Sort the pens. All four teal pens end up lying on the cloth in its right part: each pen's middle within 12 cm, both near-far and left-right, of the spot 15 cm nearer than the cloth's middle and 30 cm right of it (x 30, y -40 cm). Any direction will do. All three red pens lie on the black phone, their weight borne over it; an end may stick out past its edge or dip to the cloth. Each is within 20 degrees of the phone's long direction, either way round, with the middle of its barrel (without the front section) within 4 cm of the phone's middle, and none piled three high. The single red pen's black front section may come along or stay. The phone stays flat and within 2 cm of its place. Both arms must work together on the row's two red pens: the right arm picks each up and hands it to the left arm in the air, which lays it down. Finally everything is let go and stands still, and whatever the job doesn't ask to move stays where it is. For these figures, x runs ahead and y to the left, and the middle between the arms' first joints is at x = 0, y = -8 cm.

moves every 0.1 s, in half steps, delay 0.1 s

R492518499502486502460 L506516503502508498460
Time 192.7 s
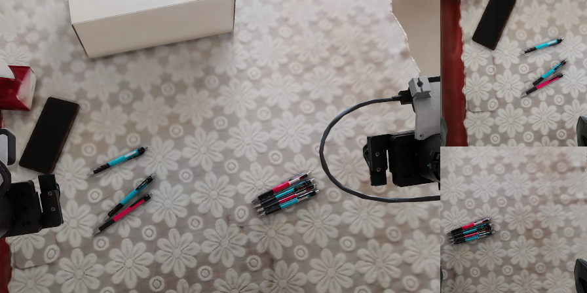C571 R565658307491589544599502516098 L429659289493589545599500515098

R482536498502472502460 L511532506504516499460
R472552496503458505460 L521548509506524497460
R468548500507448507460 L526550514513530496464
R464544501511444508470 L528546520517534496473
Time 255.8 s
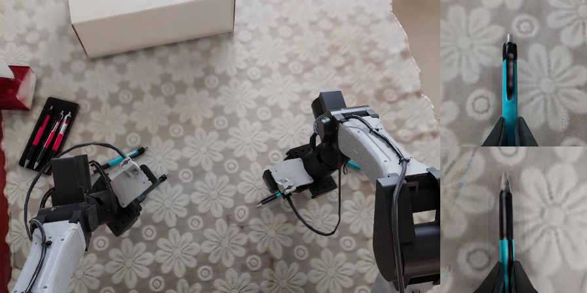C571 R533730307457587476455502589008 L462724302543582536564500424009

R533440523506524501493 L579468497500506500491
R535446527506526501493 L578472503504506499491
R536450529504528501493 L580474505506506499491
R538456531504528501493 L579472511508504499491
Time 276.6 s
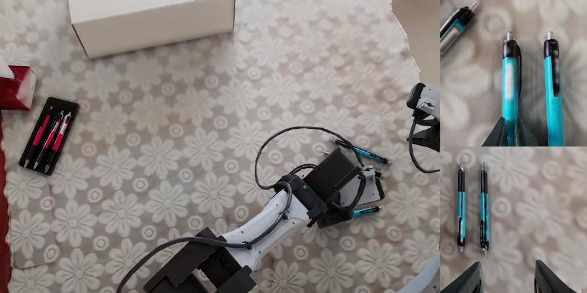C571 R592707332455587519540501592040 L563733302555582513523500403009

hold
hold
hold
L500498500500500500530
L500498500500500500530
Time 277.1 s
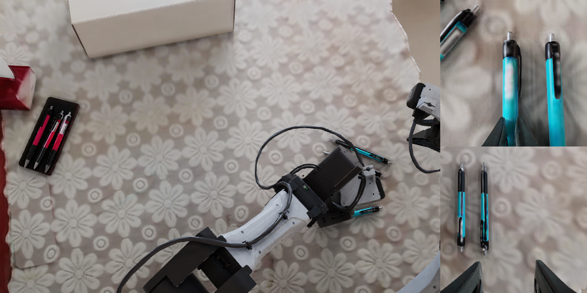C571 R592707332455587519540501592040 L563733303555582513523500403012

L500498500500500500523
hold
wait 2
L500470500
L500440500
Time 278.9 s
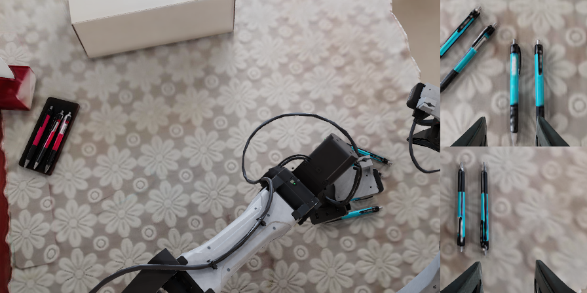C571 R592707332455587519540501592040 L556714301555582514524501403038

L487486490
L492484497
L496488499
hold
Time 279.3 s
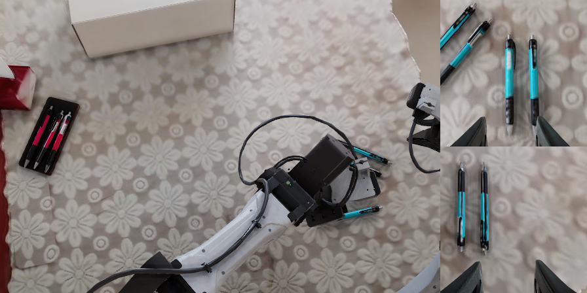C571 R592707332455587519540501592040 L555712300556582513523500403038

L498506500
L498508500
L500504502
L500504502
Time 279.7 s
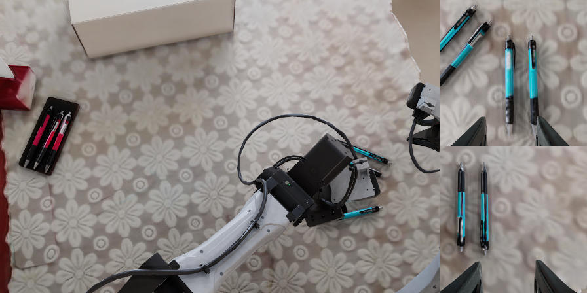C571 R592707332455587519540501592040 L554712300556582513523500403038

L500504502
L500504500
L502504500
L502504500
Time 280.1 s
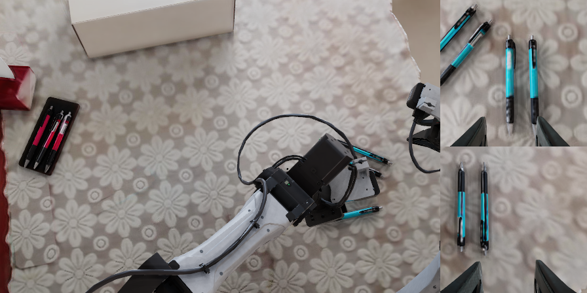C571 R592707332455587519540501592040 L554712300556582513523500403038

hold
L502504500
hold
hold
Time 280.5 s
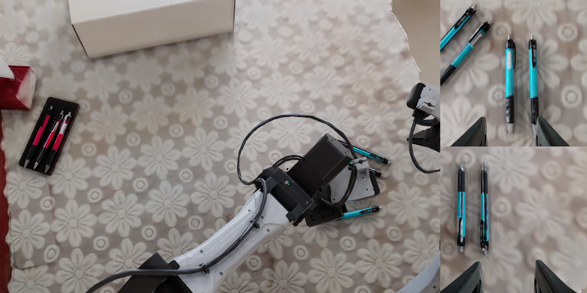C571 R592707332455587519540501592040 L554712300556582513523500403038

hold
hold
hold
hold
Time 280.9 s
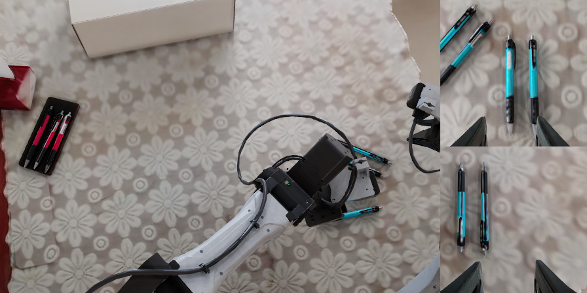C571 R592707332455587519540501592040 L554712300556582513523500403038

done
